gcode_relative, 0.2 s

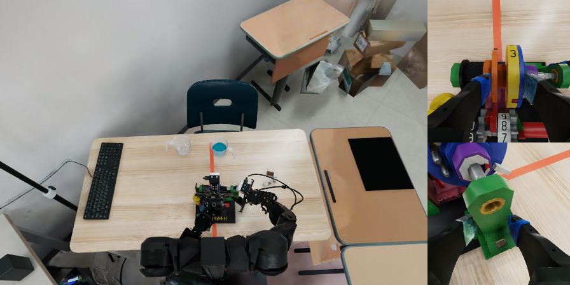R 321 -92 48, 38 78 -50, 90 -44 1, 36. L 319 -10 125, 64 -3 -76, -4 -100 0, 35. Camera -87 -10 1242, 50 0 -87, -3 -100 -2

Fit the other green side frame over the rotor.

T1 G91 G1 X0.1 Y4.6 Z0.1 A-0.1 B0.1 C0.1 S21.9
T2 G91 G1 X0.0 Y0.0 Z0.0 A0.0 B0.0 C0.0 S22.0
